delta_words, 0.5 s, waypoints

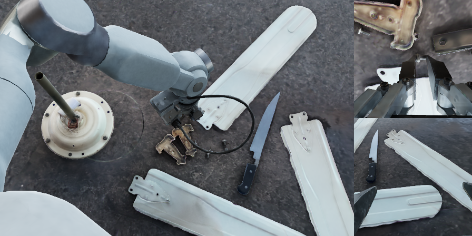R 256 964 31, 36 60 72, 89 3 -46, 101. L 37 1157 436, 7 100 4, -59 1 81, 14. Camera 1172, 0 94 35, 100 0 0

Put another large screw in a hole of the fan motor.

L left 2 away 3 tipaway 0 close 14
